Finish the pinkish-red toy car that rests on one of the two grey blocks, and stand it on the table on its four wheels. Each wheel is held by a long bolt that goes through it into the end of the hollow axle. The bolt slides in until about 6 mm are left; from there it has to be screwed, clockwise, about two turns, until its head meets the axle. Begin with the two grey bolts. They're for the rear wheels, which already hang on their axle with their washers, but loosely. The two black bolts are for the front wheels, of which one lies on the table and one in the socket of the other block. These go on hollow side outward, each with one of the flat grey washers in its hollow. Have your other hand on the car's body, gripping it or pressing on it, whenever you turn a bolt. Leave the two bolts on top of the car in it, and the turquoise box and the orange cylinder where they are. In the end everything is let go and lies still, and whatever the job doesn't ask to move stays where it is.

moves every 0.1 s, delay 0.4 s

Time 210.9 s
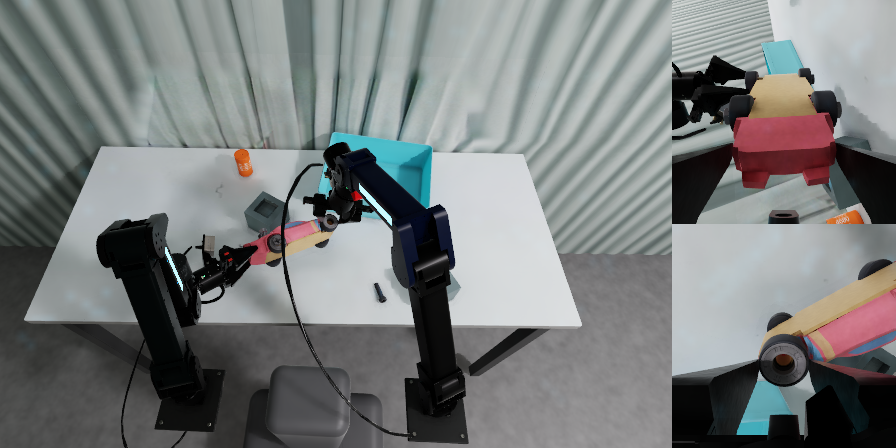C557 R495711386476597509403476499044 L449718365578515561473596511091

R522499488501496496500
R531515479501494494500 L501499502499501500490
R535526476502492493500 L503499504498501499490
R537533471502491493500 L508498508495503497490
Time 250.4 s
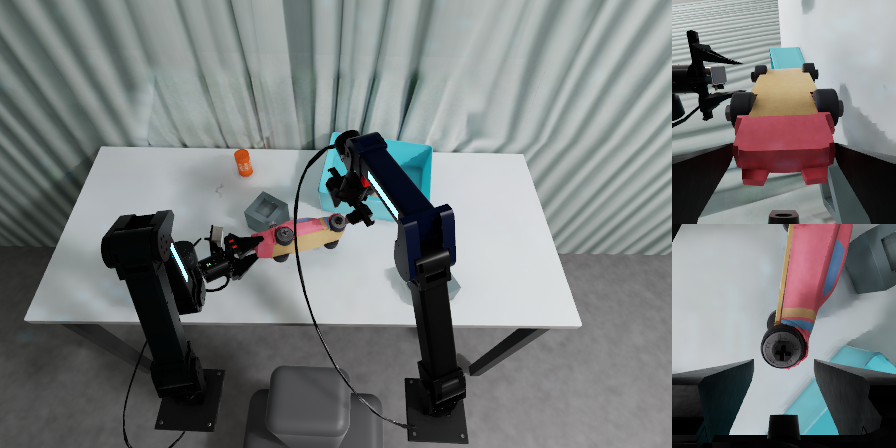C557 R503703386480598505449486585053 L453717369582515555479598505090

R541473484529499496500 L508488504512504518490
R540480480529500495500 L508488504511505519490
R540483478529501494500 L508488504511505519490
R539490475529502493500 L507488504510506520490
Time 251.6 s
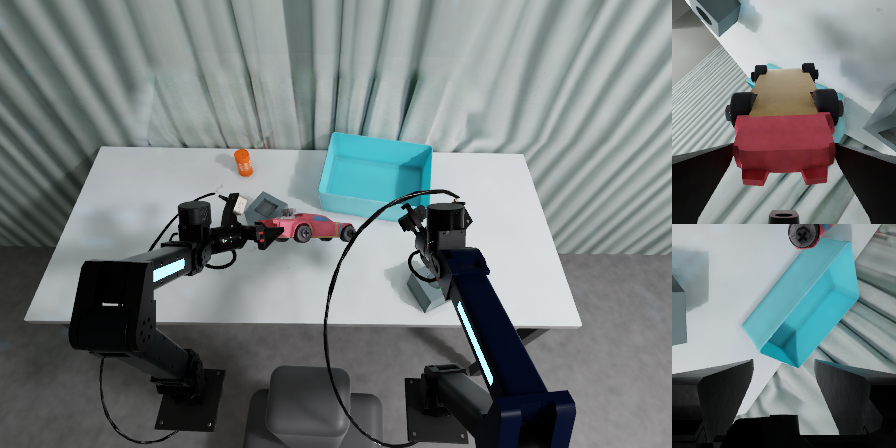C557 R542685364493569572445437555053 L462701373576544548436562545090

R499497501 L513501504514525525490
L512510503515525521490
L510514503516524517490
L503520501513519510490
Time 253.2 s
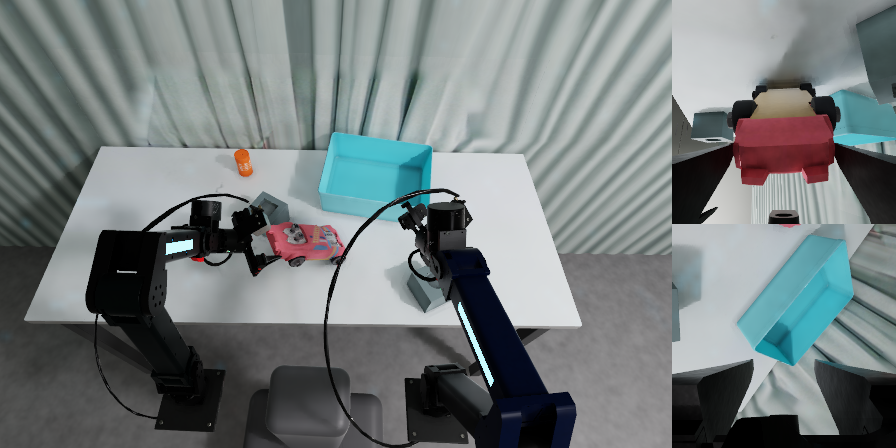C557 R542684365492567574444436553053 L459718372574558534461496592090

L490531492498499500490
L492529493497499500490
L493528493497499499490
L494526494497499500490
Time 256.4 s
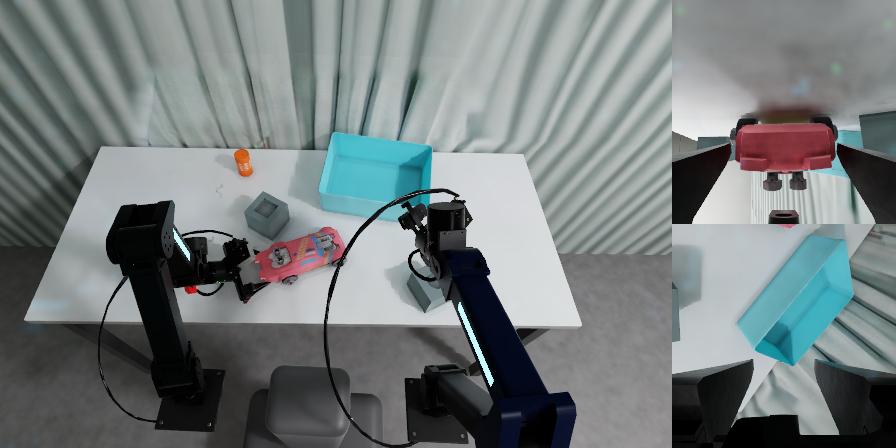C557 R542684365492567574444436553053 L451743367579550536460498592096

L481474488
L480471487
L479466486
L479465485
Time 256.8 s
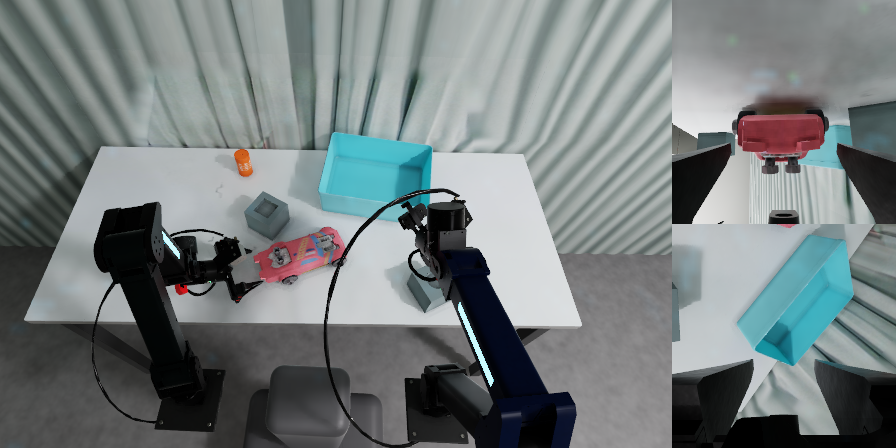C557 R542684365492567574444436553053 L444738366578550537459497591096

L488477489
L498491492
L502499496
hold
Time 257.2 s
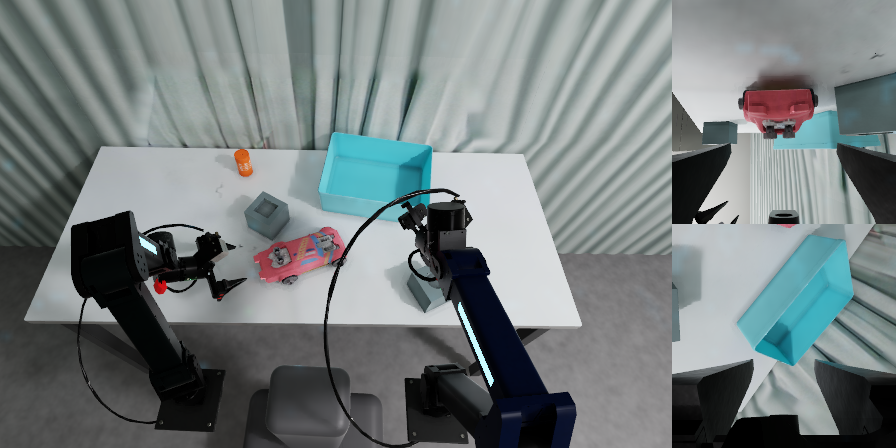C557 R542684365492567574444436553053 L436727363578550537459496591096

hold
hold
hold
hold
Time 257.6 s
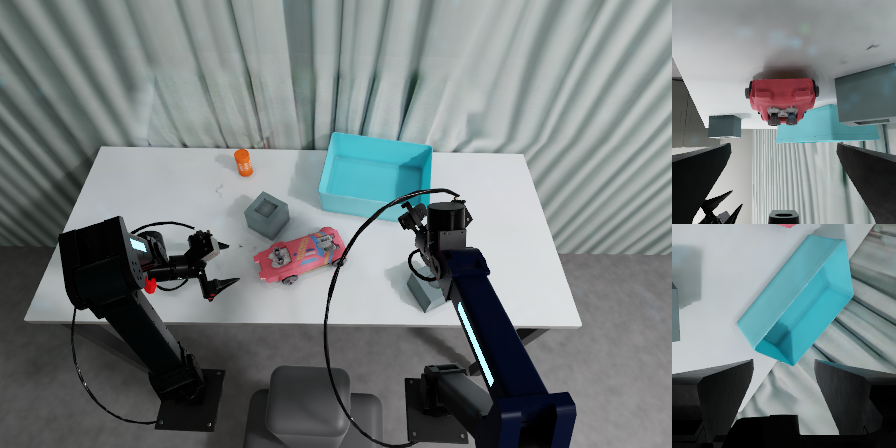C557 R542684365492567574444436553053 L435724361579550536460497591096

hold
hold
hold
hold
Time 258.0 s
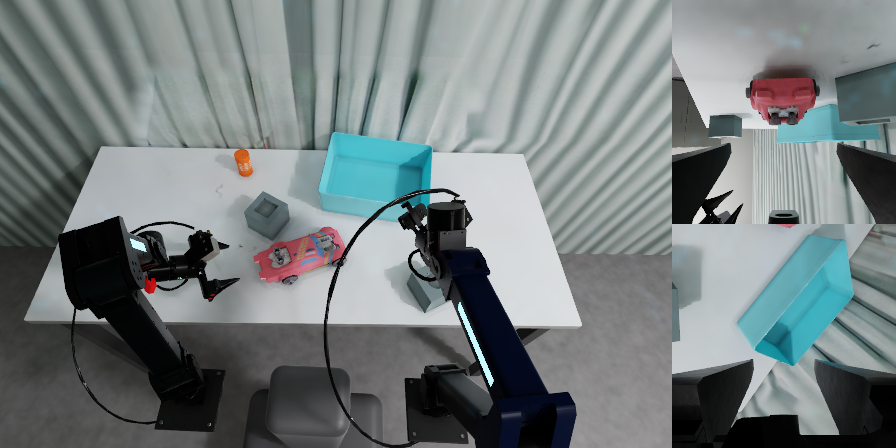C557 R542684365492567574444436553053 L435723361579550536460497592096

hold
hold
hold
hold
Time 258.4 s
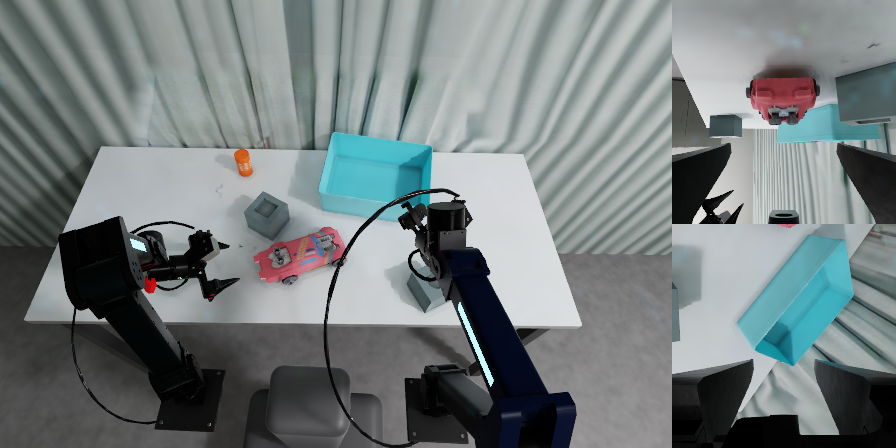C557 R542684365492567574444436553053 L435723361579550536460497592096

done
